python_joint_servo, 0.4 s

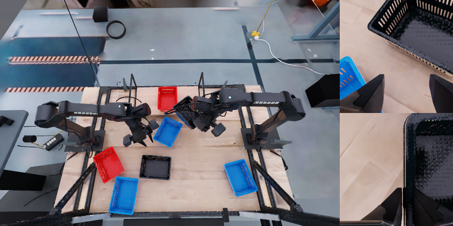R joints -5 89 84 -71 2 -46, 41 -138 199, 5 22 -97, 76 62 18, 6. L joints 10 83 53 -35 36 67, -41 125 138, -50 -45 -74, -47 86 -20, 34. Camera -258 14 916, 44 0 -90, -1 -100 -1
right.servo_j([-0.095, 1.555, 1.467, -1.242, 0.039, -0.802])
right.gripper.move(0.006)
left.servo_j([0.180, 1.454, 0.931, -0.608, 0.627, 1.175])
left.gripper.move(0.034)

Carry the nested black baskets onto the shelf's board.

right.servo_j([-0.171, 1.675, 1.631, -1.297, 0.084, -0.575])
right.gripper.move(0.000)
left.servo_j([0.077, 1.469, 0.925, -0.649, 0.638, 1.280])
